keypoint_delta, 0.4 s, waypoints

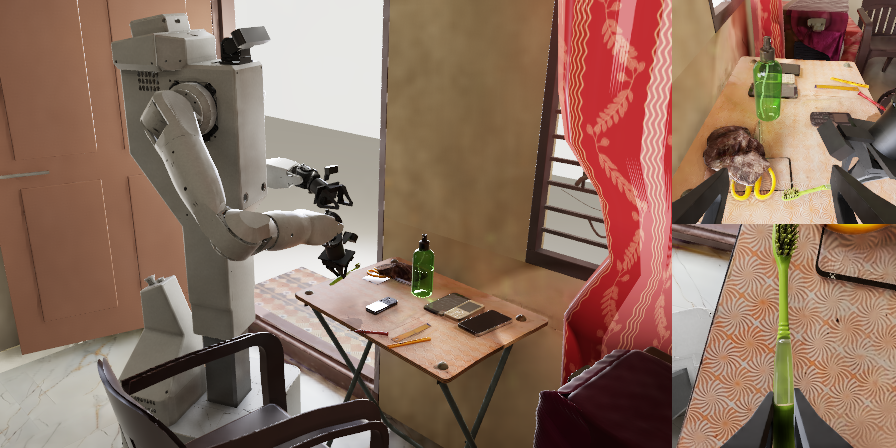R 19 845 1836, 20 93 32, 84 0 -54, 12. L 25 660 1995, 66 27 -70, -72 -1 -69, 62. Camera 889, 0 34 94, 100 0 0

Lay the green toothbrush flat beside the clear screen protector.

R493514514505500497494500504 L500500500497500497503500503
